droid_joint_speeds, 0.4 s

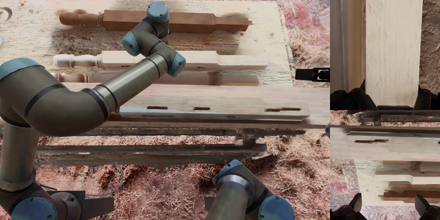R joints 44 -126 110 -96 -70 -41, 377 -438 426, 49 0 -87, 1 100 0, 87. L joints 49 -49 74 -115 -91 50, 643 -8 55, 0 0 -100, 100 0 0, 67. Camera 65 -20 1008, 33 -1 -94, -1 -100 1

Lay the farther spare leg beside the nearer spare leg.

[0.00, 0.00, 0.00, 0.00, 0.00, 0.00, 0.00, 0.00, 0.01, 0.00, -0.01, 0.00, 0.00, 0.69]
